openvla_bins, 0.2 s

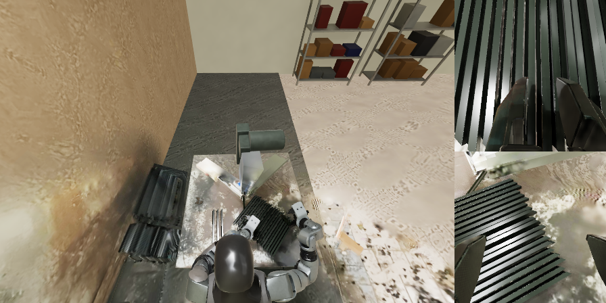R 311 306 891, -29 -13 95, 92 -31 24, 82. L 151 416 982, 50 4 86, 75 47 -46, 23. Camera 1055, -3 -66 -75

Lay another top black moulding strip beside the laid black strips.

128 128 128 128 128 128 255 128 133 133 128 128 128 75
